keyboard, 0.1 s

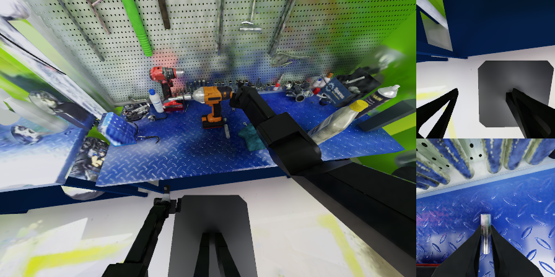R 149 500 518, -14 88 46, 99 17 -2, 16. L -222 778 24, 1 95 30, 100 0 -1, 99. Base. Camera 520, 0 86 50, 100 1 0

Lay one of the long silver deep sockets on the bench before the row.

R> f1 w3 x6
